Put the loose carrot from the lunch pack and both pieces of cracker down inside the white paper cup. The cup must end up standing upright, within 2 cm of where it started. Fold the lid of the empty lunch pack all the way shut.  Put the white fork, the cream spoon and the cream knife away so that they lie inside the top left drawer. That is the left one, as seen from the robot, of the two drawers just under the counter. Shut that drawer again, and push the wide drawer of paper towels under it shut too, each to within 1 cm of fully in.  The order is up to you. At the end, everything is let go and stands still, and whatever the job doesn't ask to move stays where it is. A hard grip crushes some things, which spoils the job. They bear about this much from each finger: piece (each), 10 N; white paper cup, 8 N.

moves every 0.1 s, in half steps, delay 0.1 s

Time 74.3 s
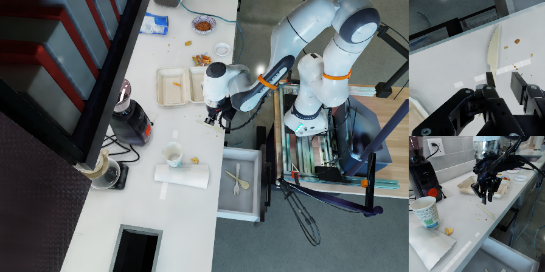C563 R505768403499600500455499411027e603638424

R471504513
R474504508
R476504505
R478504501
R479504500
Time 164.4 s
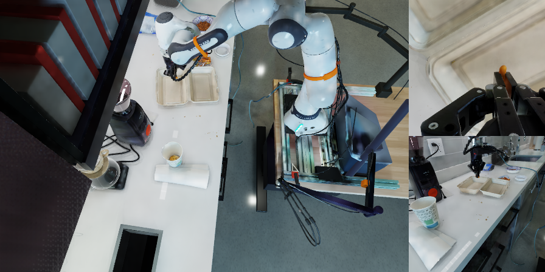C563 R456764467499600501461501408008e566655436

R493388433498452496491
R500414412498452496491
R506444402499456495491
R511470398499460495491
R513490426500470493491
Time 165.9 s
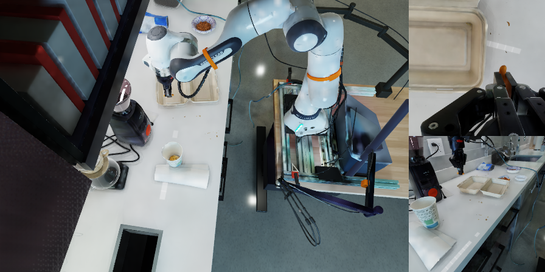C563 R456749423499600500515500401008e572650426

R518498413501470498492
R516500428501474498492
R516500426501474498492
R515498423501472498492
R514498413501470498492
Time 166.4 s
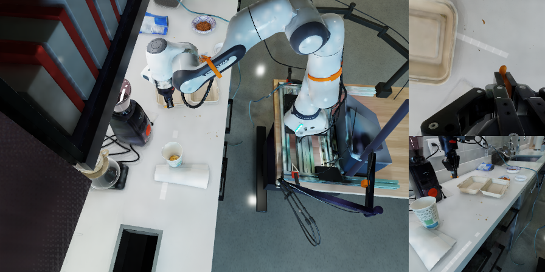C563 R457749408499600500530500404008e573650423

R513498431501476498492
R513500426501474498492
R509500424499472497492
R510500416499470497492
R508502407499468497492
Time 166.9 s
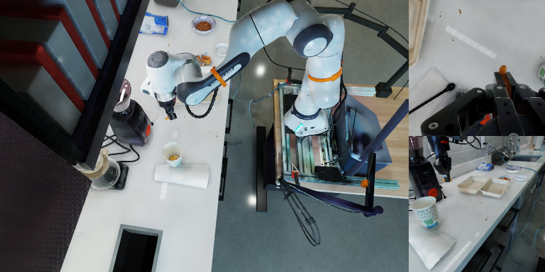C563 R459748393499600500544501410008e573650420

R506502402499468497492
R502504413500470496492
R498504413500470496492
R494504415500472496492
R492506419500472496492
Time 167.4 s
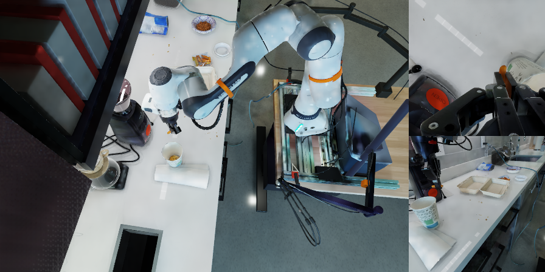C563 R462748377498600500558501419008e572650417

R493506440500480496492
R493504449501482494492
R493504457500484493492
R492502458500484493492
R493504461500486493492
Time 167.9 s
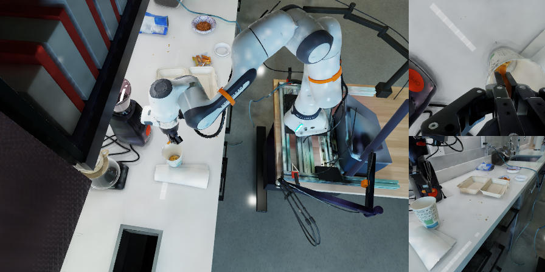C563 R462748367497600500566502425008e571652414

R494504466501486494492
R495504469501488494492
R496504472501488494492
R496504472501490494492
R496504472500490493492
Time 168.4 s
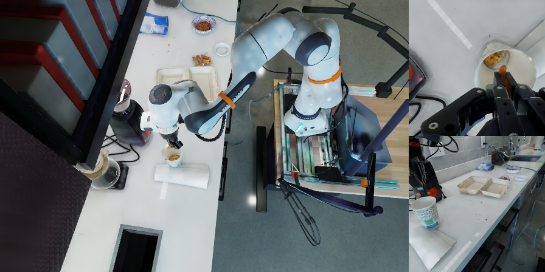C563 R462748362497600500569502428008e569653413

R495504476500490493492
R496504484500492493492
R494504490501494494492
R495502493501496494492
R495502493501496494492
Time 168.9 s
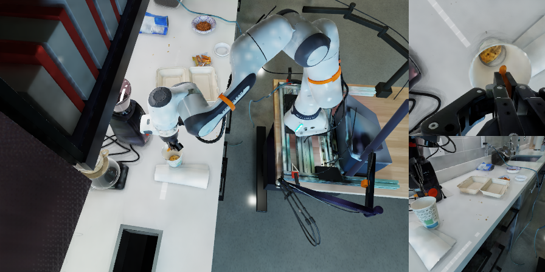C563 R462748361497600500571502429008e568654412

R496502491501496494492
R493502492500496496492
R492502493
R495502497
hold
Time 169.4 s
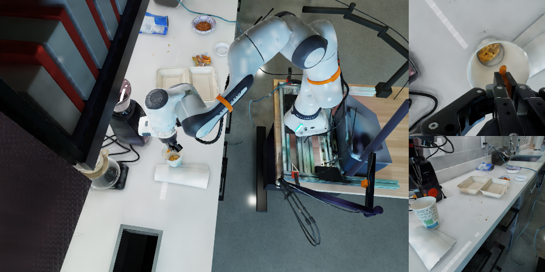C563 R462748359500600500572500431008e567655412

hold
R501498503
R502498504
R502498504
R502498504
R503498502
R503498502
R503498502
R503498502
R503498502
R503498502
R503498502
R503498502
R503500502
R503500502
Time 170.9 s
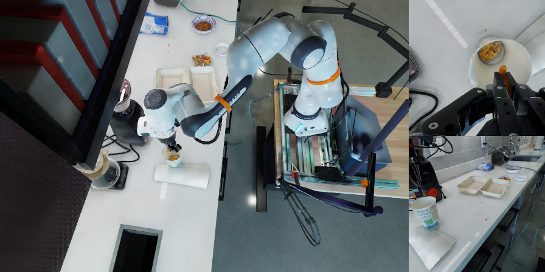C563 R461748359500600500572500431008e566655412

R503502502
R504502500
R506520497
R508538493
R506550494
R500556493
R491542492
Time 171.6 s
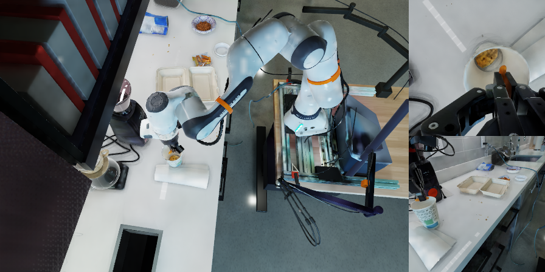C563 R464753360502600501573499431008e566655412

R486540492
R483538490
R481540489
R481534489
R481532489
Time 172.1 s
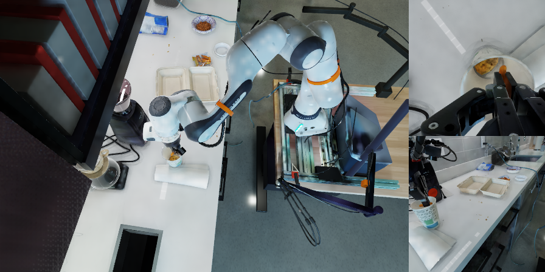C563 R465758360502600501573499432008e566656412

R481530489
R482530487
R482532487
R480532486497504505492
R479528488497504505492
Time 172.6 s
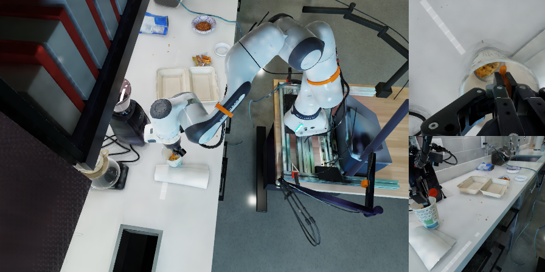C563 R465761360502600501573499432008e565656411

R481522489498504503492
R481516489
R482514487498504503492
R480512486497504505492
R480512486497504505492
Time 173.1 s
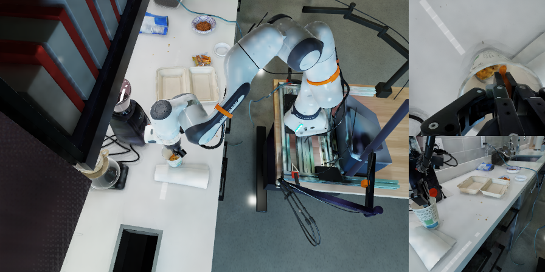C563 R465763360502600501573499432008e564657411

R484512488
R489508491
R492504493
R493498496
R495496497
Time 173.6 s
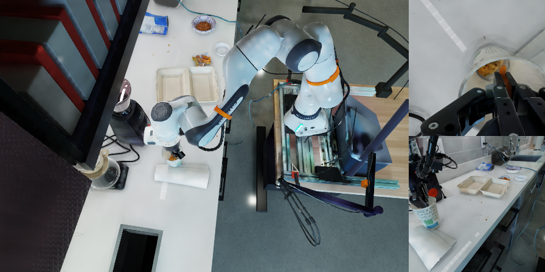C563 R463765359500600500572500431008e563658411

R495494497
R499496497
hold
hold
hold
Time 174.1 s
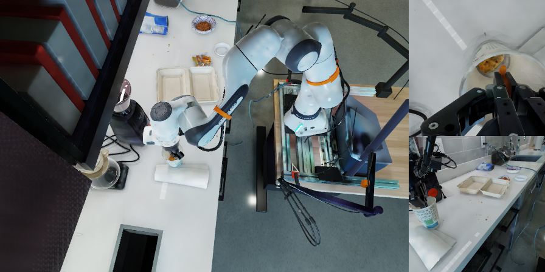C563 R462764358499600500572500431008e563658411

hold
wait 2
R501500503501500498514
R501500503501500498512
R501500503501500498511
hold
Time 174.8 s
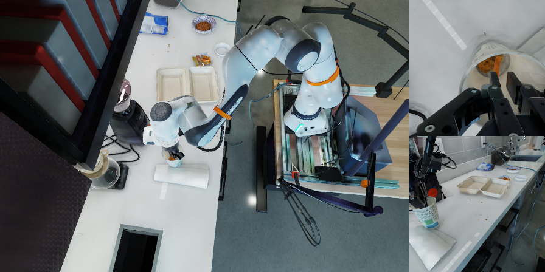C563 R462764358500600500572500431020e563658411

hold
hold
hold
hold
hold
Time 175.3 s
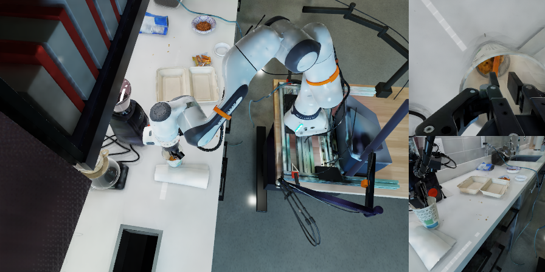C563 R462764359500600500572500431020e563658411

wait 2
R500464500
R500430500
R507406516503498499500
R519396534505496499500
R536424561510494499500
R548456577513490498500
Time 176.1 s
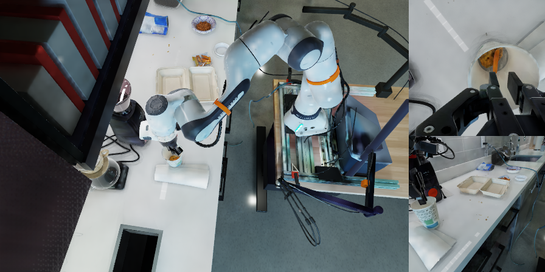C563 R462751362501600503572501430020e565656412

R559488590515488497500
R555504576513488498500
R560508579514488499500
R562506585514488499500
R566504594516488500500
